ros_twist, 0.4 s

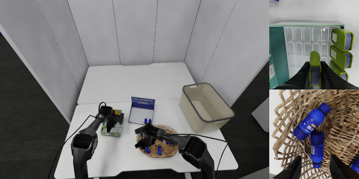R 261 -29 77, -2 0 -100, 36 -93 -1, 40. L 421 204 99, 12 -2 -99, -98 17 -12, 14. Camera -90 43 994, 70 -1 -72, -5 -100 -3

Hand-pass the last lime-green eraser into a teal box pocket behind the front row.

right_twist: {linear: {x: -0.002, y: 0.001, z: -0.058}, angular: {x: 0.00, y: 0.00, z: 0.00}}
right_gripper: {position: 0.040}
left_twist: {linear: {x: -0.003, y: -0.001, z: -0.067}, angular: {x: 0.00, y: 0.00, z: 0.00}}
left_gripper: {position: 0.000}
